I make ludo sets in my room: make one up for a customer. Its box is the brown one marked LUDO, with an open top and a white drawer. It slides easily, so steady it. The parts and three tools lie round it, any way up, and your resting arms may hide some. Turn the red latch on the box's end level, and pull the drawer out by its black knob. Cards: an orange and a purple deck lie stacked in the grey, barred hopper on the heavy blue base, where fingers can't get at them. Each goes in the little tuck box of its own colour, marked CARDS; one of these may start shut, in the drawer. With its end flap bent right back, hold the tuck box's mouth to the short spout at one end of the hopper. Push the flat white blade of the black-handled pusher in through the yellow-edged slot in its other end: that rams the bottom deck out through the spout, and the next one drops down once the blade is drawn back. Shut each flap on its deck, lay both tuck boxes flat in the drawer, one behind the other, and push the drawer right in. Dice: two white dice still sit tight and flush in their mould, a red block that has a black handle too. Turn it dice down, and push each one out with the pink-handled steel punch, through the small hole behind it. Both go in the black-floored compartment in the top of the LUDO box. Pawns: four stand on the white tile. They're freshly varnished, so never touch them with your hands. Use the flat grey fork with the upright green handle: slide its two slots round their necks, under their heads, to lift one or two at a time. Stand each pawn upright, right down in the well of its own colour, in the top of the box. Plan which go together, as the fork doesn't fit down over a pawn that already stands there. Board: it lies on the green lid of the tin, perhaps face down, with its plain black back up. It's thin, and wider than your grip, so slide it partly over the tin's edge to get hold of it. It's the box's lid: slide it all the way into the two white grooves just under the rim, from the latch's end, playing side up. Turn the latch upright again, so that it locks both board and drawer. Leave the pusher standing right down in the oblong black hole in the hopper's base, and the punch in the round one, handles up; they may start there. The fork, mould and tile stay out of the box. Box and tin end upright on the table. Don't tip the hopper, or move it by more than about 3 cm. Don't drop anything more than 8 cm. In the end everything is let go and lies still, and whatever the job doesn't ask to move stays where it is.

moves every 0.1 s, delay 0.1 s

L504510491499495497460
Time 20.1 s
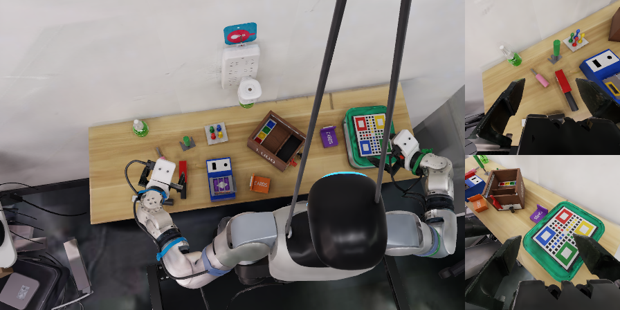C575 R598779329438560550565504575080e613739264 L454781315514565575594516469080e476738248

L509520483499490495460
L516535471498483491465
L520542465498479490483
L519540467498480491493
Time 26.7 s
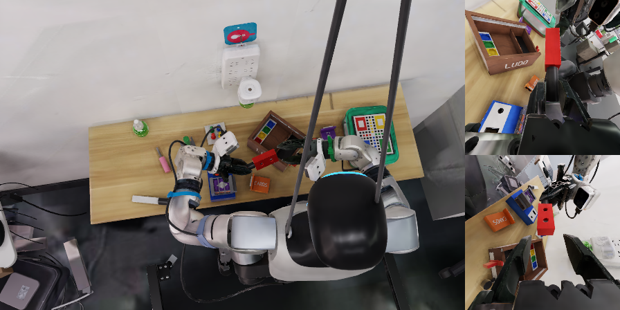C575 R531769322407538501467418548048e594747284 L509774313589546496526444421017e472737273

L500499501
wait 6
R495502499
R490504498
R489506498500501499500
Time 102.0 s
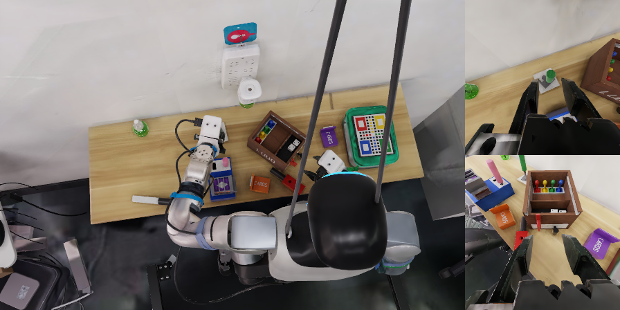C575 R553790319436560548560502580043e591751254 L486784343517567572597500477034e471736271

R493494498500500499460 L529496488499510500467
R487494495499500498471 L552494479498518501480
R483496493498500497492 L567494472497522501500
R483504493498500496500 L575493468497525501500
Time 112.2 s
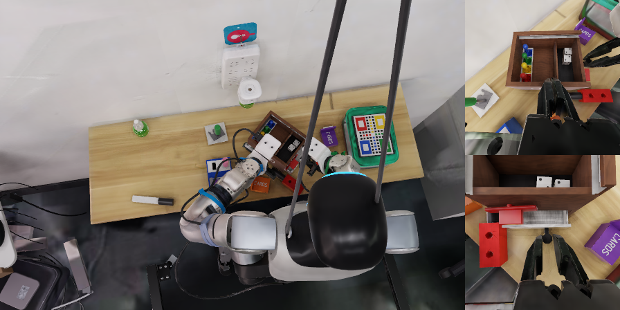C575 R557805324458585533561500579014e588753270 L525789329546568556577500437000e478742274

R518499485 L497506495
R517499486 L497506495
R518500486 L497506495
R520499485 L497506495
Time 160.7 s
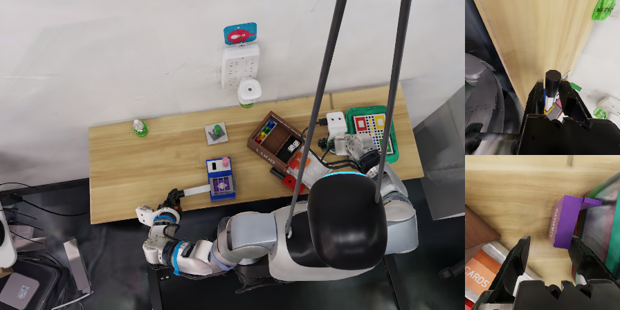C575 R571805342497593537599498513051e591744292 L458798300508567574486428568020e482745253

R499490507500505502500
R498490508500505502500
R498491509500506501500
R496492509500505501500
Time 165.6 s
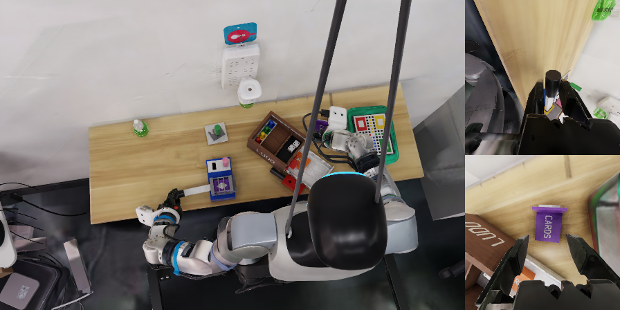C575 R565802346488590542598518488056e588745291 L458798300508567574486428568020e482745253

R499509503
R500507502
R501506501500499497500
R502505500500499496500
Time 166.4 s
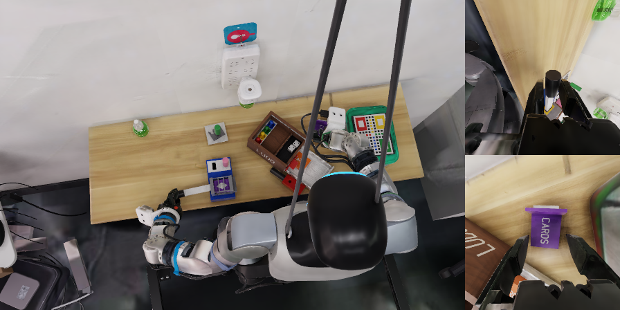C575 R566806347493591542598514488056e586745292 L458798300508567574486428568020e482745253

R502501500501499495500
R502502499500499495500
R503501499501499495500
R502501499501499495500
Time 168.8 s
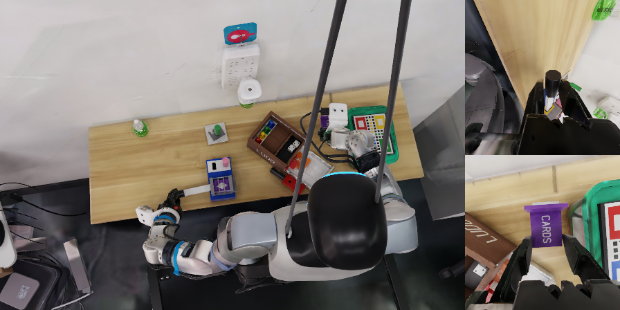C575 R568791345500590544600499502043e590745291 L458798300508567574486428568020e482745253

R461458465500459502490
R456474460500456502490
R451487458500455501490e508491508
R451491457500455501490e506487513
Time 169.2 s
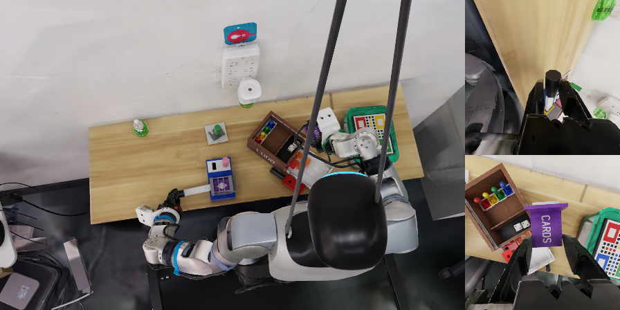C575 R554780333478589539587499550043e592743292 L458798300508567574486428568020e482745253

R450496455499455501490
R449498454498455501490
R453504461500456499490
R454510465500456499490e482475529
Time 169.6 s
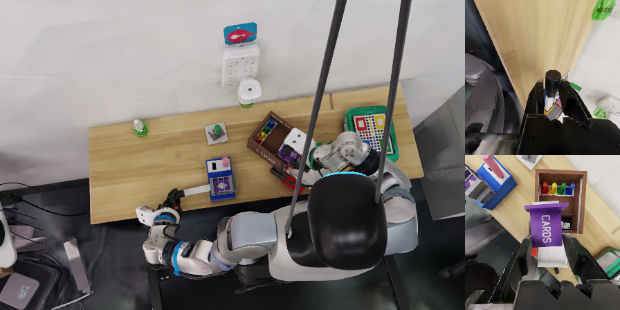C575 R539778320462589524553500585043e591739297 L458798300508567574486428568020e482745253

R454517471499458500490e475472529
R455523475499459499490
R463530480499467499490
R469532487500475500490
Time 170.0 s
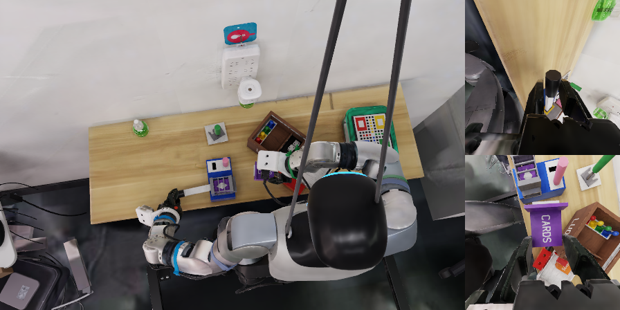C575 R520784309456590499497500600043e580731306 L458798300508567574486428568020e482745253

R480535495500487500490
R485534501500495501490
R493522504
R496509504
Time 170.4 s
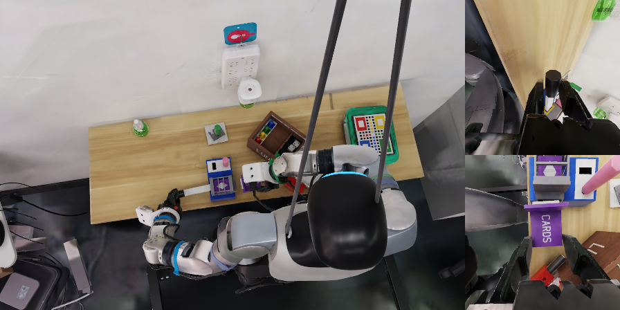C575 R515796307457590493486501599043e573732306 L458798300508567574486428568020e482745253

R497500503
R498499501
R497498501
R497498501
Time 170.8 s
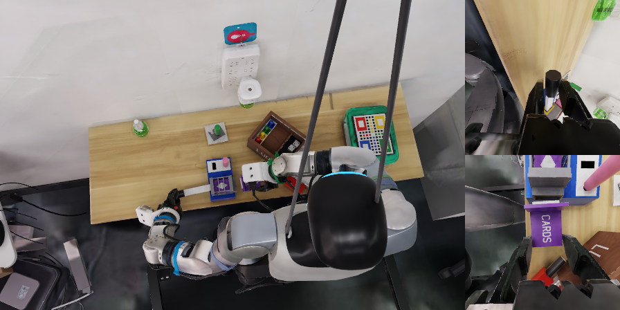C575 R516796308457590494486500599043e572733305 L458798300508567574486428568020e482745253

R497498501
R498498500
hold
hold
hold
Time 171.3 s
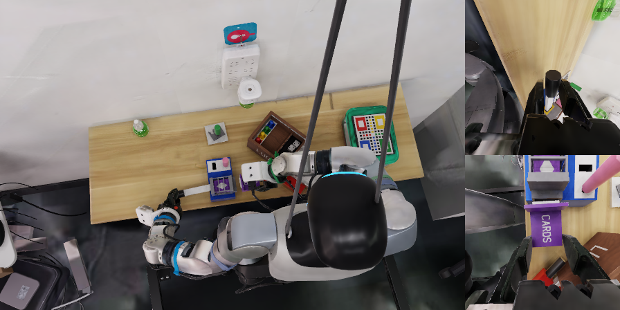C575 R515796308456589494487501599043e572733305 L458798300508567574486428568020e482745253

hold
R499501500500501499490
R497501500500502499490
R497502500499504498490
R496501500499504498490
R495501500499503498490
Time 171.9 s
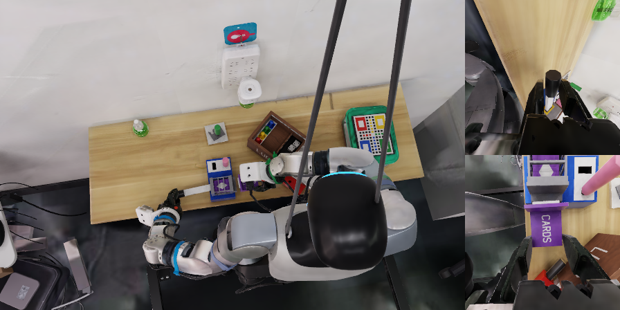C575 R514796308457590494488501599043e570733305 L458798300508567574486428568020e482745253

R493501498
R496501499
hold
hold
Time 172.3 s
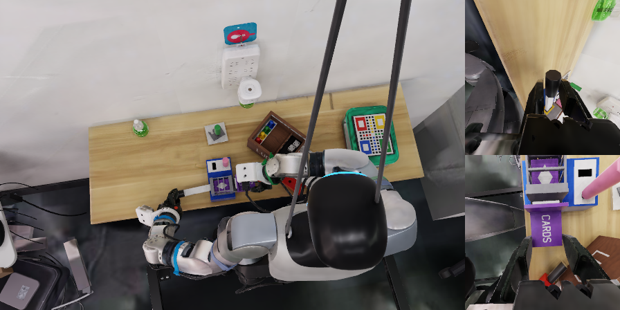C575 R512796308457590495490501600043e568733304 L458798300508567574486428568020e482745253

hold
R500500501 L503500501
L506500502500501499490
R500500501 L508499503
L506500502
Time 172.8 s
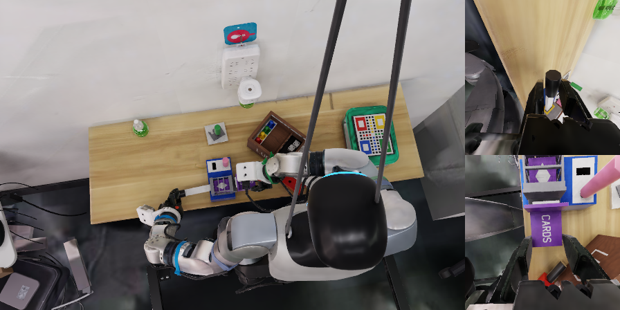C575 R512796308458590495491501600043e568733304 L460798301509568573486428568020e483746253

L507500503
L507500503
L509499503501501499490
L506499503
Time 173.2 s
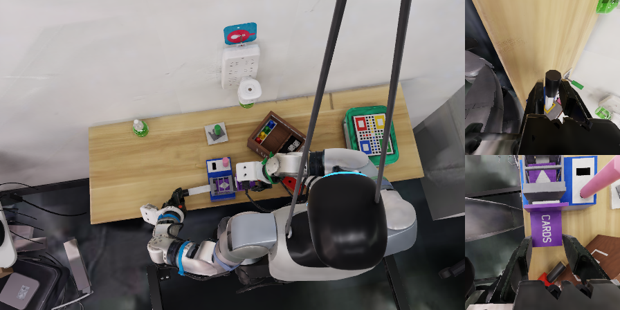C575 R512796308458590495491501600043e568733304 L462798301510568573486428568020e485747253

L506499503
L509500503
L509499503
L507499502
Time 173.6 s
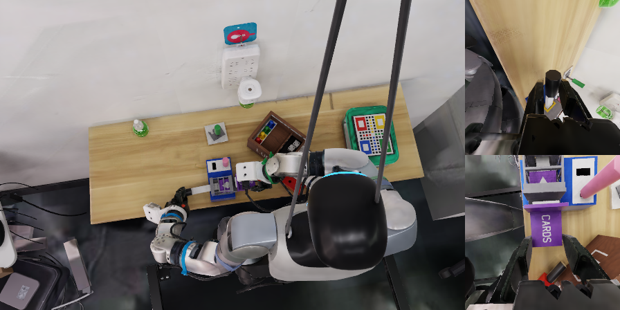C575 R512796308458590495491501600043e568733304 L465798302511567573486428568020e487748253

L506499503501501500490
L508499503
L509499504
L507498503
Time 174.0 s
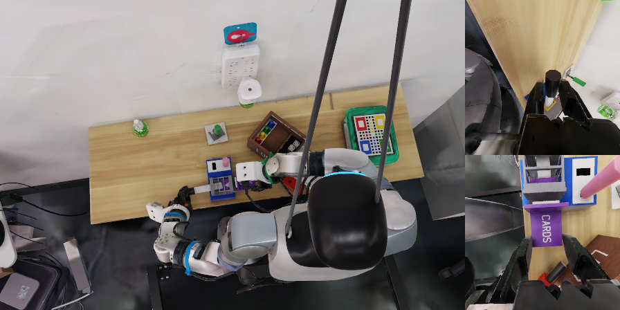C575 R512796308458590495491501600043e568733304 L467798303511567573487428568020e489749253

L506498503501501500490
L508499503
L510499504
L507499503
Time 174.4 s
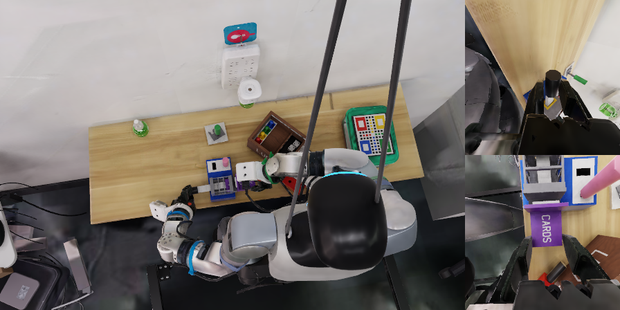C575 R512796308458590495491501600043e568733304 L469798303512567573487428568020e491749252

L506498503501501500490
L508498503
L510499504
L508499503
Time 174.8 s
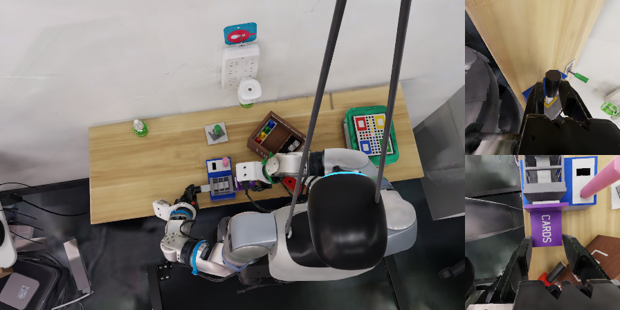C575 R512796308458590495491501600043e568733304 L471798304513567573488428568020e493750252

L507499503
L509499503501501499490
L511499503
L508499503
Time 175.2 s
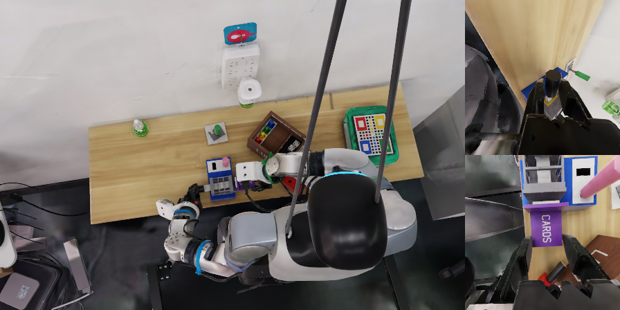C575 R512796308458590495491501600043e568733304 L473798304513567573488428568020e495751252

L509499503
L509499503501501500490
L511499504
L509499503
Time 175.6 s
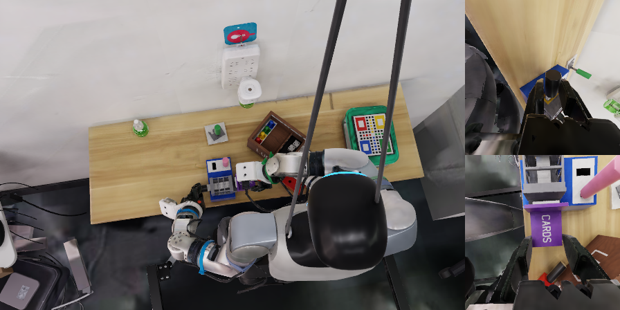C575 R512796308458590495491501600043e568733304 L475798305513567573488428568020e497751252

L506499502
L503499502
L503499502
L503499502
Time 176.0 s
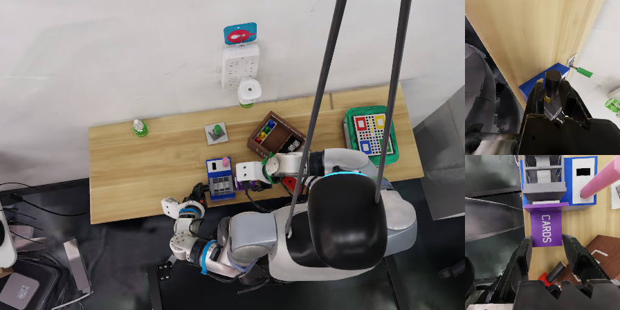C575 R512796308458590495491501600043e568733304 L476798305513567573489428568020e498751252

L503499502
L503499502
L502499501
hold
hold
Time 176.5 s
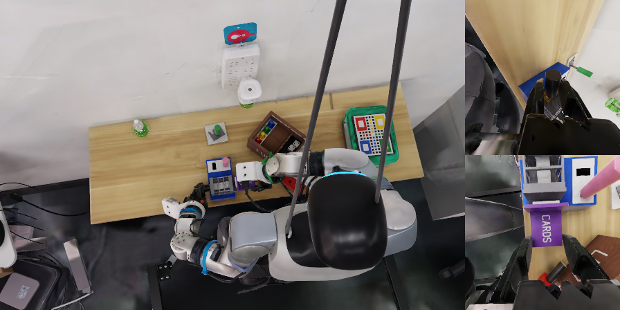C575 R512796308458590495491501600043e568733304 L477798305513567573489428568020e497751252

hold
L491500498
L481500496501499500490
L472501494501497500490
L468500493500495500490
L468501492500495500490
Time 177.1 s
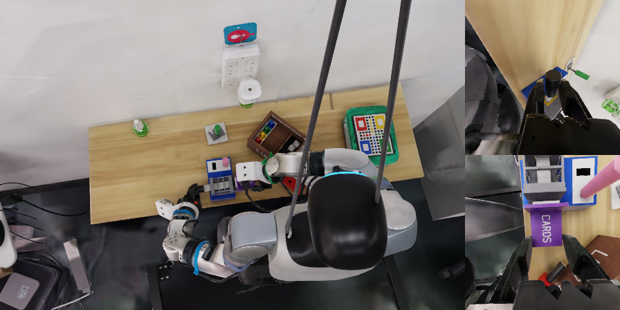C575 R512796308458590495491501600043e568733304 L470798303513566574488427568020e491749252

L469501491500495500490
R507499501 L473501491500497501490
R515497501 L474500492499497502490
R517480501500501500490 L477500494499498502490
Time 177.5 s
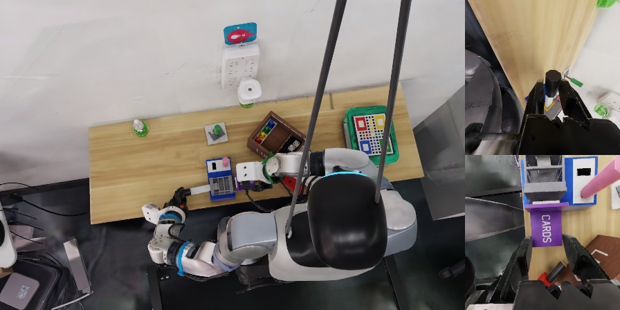C575 R513796308457590495490501600043e569733305 L462798301511566574486427567020e484746253

R515465501499503500490 L480501494
R516461508495516502490 L483501494
R520465515492527504490 L485501494498499502490
R521477518491530505490 L488497489493499507490
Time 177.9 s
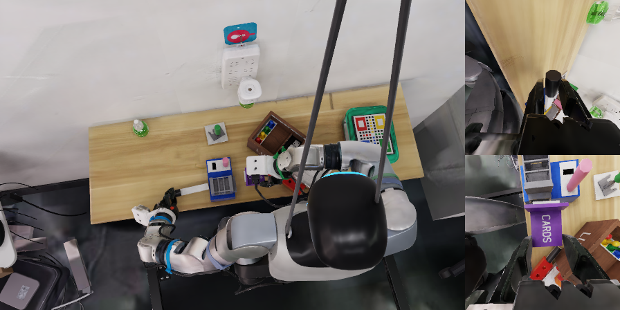C575 R519787311456590497501504600042e577731307 L456797301509565575486426566020e479743254

R516483515492526505490 L489490486491499513490
R514490515494523504490 L485470486488499524490
R515493516495522503490 L482459483484500532490
R514495515495520503490 L487447493481501536490
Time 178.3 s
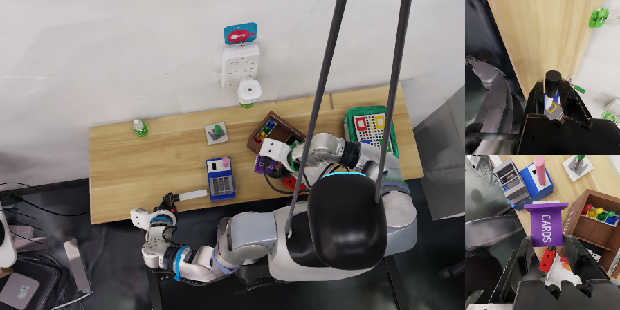C575 R526782316452588504533513594042e585734304 L455793296499574567497433574020e485745250

R513496514495519503490 L496444500478501536490
R509497510497512502490 L508442513479502532490
R505498505499506501490 L515442521479502529490
R502499502 L517453521483502523490
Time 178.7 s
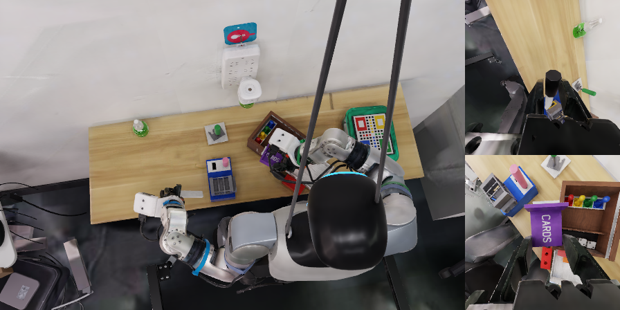C575 R529781320451587510549518585042e587737301 L456775298471583548523457588020e493749249

L516464516486501518490
L511474512489502514490e442462475
L513478516493503511490
L517480530501507511490
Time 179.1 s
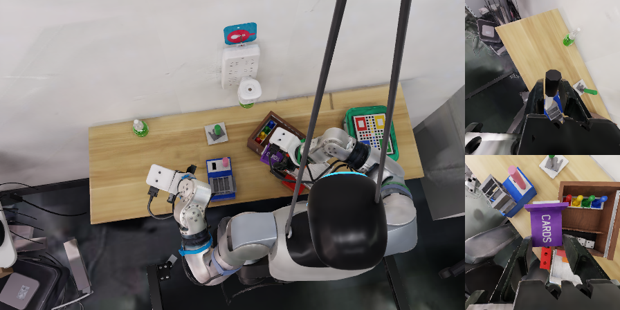C575 R529781320451587510550518585042e587737301 L460761305453580537537480591020e482743250

L516477536505511514490
L513486531507510516490
L509494522508506516490
Re503496503 L507503513509502514490e508513507
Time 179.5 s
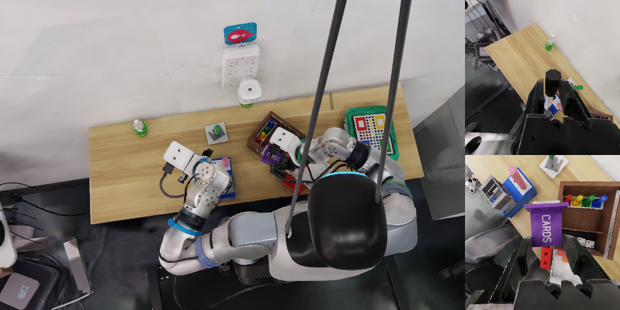C575 R529781320451587510550518585042e588737301 L468757316448571548554484583020e469733256

Re503496503 L504503510509501515490e510514504
L503505507508499514490
L503506506509498513490
L503506505509497514490
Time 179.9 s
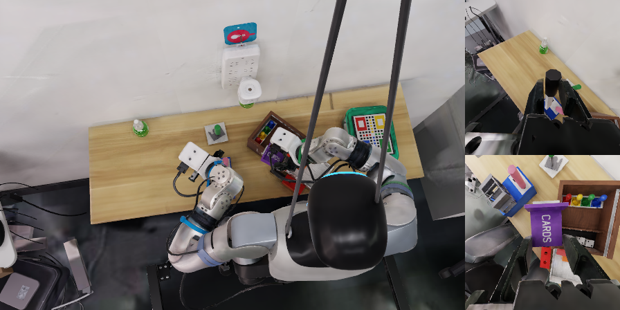C575 R530781320452587510550518585042e588736302 L472760318443562554558485580020e473738257

L503507504509497514490
L505508504509497514490e529521493
L506508505509498514490e532520492
L506509504509498516490
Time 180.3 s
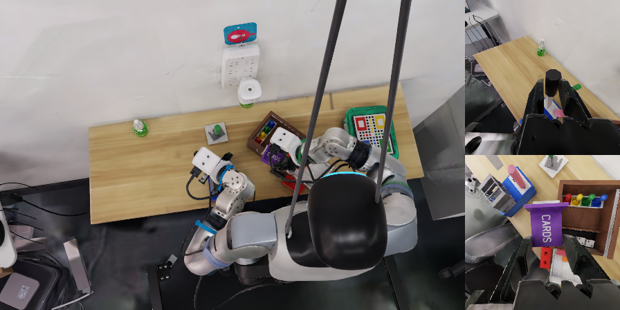C575 R530781320452587510550518585042e588736302 L477767319436550558558483579020e483745255

L505509504509498518490
L502504502507498513490
L499498501504499508490
L497493502503500505490
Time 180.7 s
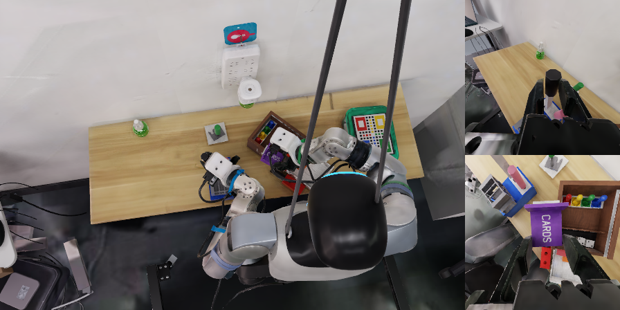C575 R529781320451587510550518585042e588736302 L479771320430539559559486579020e490749254

L497493502503500504490e504501498
L496493502503499504490e504501498
L495494500502498504490
L496496500501499503490
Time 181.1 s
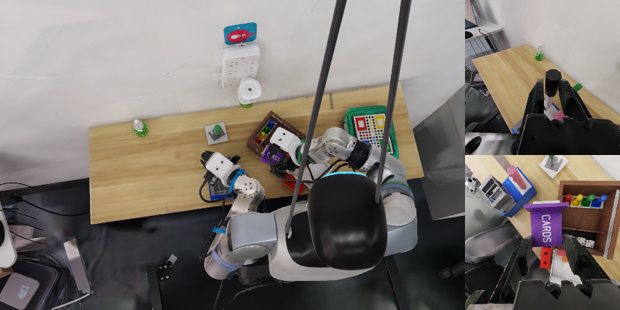C575 R529781320451587510550518585042e588736302 L479770320429536560560486579020e491749253

L498497500
L499498501
hold
hold
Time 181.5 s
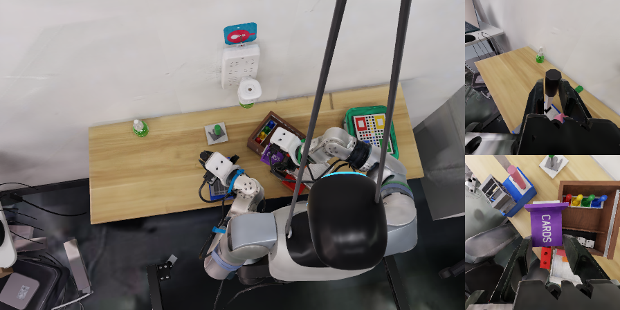C575 R529781320452587510550518585042e588736302 L479769320428535560560487579020e491749253

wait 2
L501503501
L502506501
L502509501500501499490
L502507501
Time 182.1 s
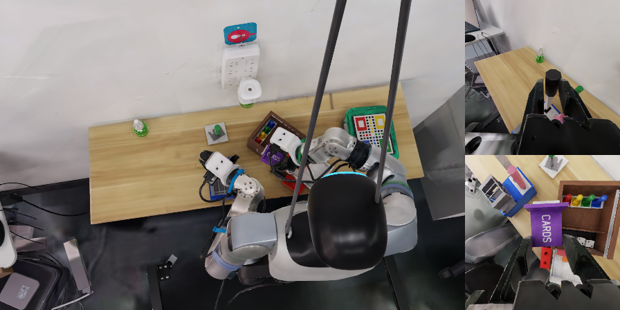C575 R529781320452587510550518585042e588736302 L479770321428535560560487579020e492750253

L502507500e509502497
L503509500e511503497
L500508499
L499505500
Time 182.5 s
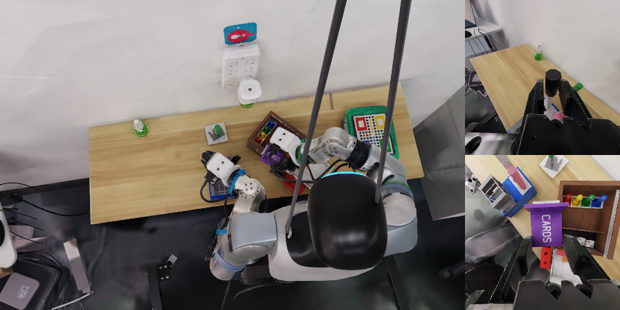C575 R529781320451587510550518585042e588736302 L479773321429536561560486579020e494750253

L500502499
hold
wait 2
L501503498499500501490
L501504498499500502490
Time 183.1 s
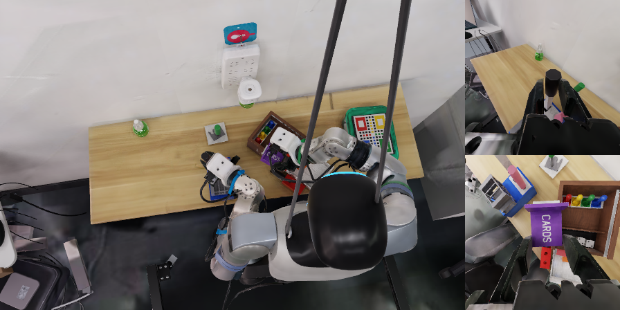C575 R529781320452587510550518585042e588736302 L479773321429535561560487579020e494750253

L503506498499500503490
L504506499499500503490
L504506500499500504490
L504506501499501504490
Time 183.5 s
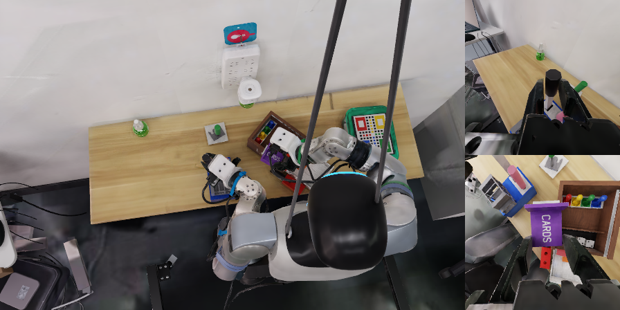C575 R529781320452587510550518585042e588736302 L480775320427533560560489579020e496751253

L504507501499501504490
L504507501499500504490
L504507501499500504490
L504506501499500504490
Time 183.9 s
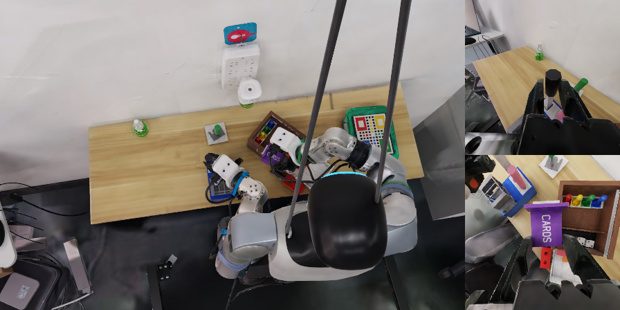C575 R529781320451587510550518585042e588736302 L481777321426530560561492579020e498752254

L503506500499500504490
L503506501499500504490e510502502
L504507501499500504490e510502502
L502507501499500504490
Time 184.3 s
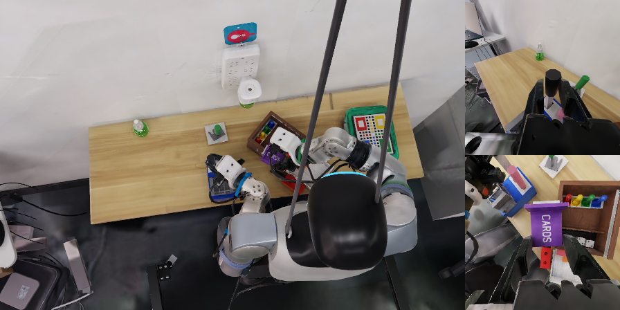C575 R529781320451587510550518585042e588736302 L482779321425528560561495579020e499752255

L503507501499501504490
L503506501500500504490
L503504500
L502502500
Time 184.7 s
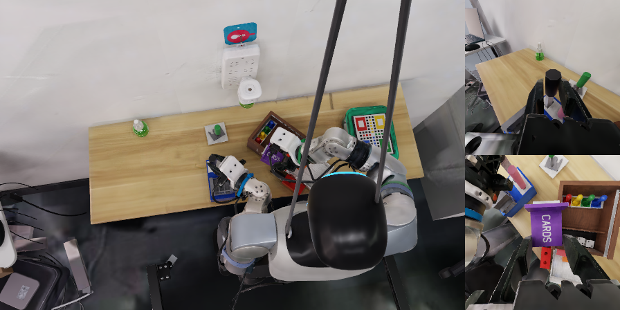C575 R529781320451587510550518585042e588736302 L483781321424525560561498579020e502753256

hold
hold
hold
L501500501499501500517
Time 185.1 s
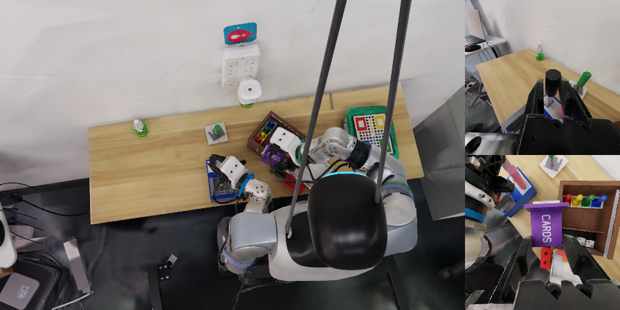C575 R529781320451587510550518585042e588736302 L483781321424524560561499579020e502753256

L501500501499500500517
L501498501500500500515
L502496501
L504484499
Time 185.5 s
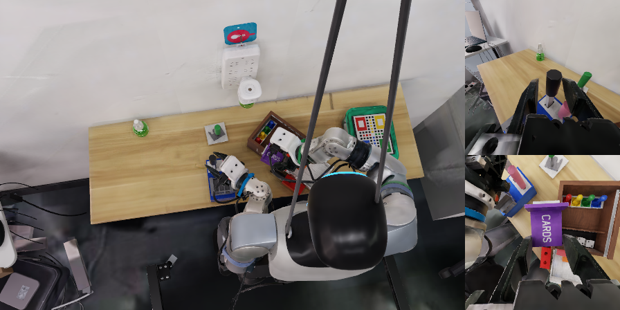C575 R529781320451587510550518585042e588736302 L483780321423524559561499579036e501753256

L505472497
L512472497499513501500
L519479498498525501500
L527489498498536502500e474483469
